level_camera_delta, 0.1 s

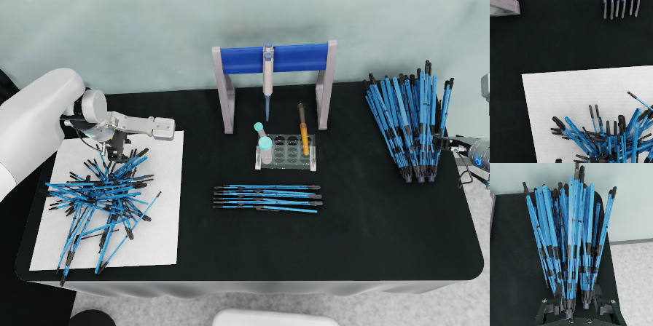R 397 694 366, 4 77 64, 100 2 -9, 40. L -366 711 385, -8 98 17, -4 17 -98, 37. Camera 876, -8 90 42, 100 9 0

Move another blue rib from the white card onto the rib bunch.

R500500500500500500499 L391483467490497509501
